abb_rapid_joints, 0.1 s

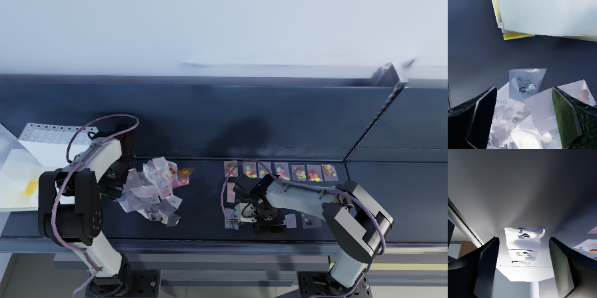R joints 48 104 59 -54 8 -44, 194 -168 17, 0 -22 -98, 100 4 -1, 61. L joints 1 102 68 -62 -34 -88, 282 383 64, -10 55 -83, 99 0 -12, 69. Camera -83 35 898, 53 -1 -85, 1 -100 2
T_ROB_R: MoveAbsJ [48.0,104.3,58.7,-53.8,8.4,-43.8], vmax, fine, tool0;
T_ROB_R: g_MoveTo 61.3;
T_ROB_L: MoveAbsJ [1.3,101.6,67.6,-61.9,-33.8,-88.3], vmax, fine, tool0;
T_ROB_L: g_MoveTo 68.7;

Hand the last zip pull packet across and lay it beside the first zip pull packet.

T_ROB_R: MoveAbsJ [49.4,101.4,61.3,-59.3,9.0,-45.1], vmax, fine, tool0;
T_ROB_R: g_MoveTo 68.0;
T_ROB_L: MoveAbsJ [1.0,102.9,63.7,-56.8,-34.3,-88.8], vmax, fine, tool0;
T_ROB_L: g_MoveTo 69.7;
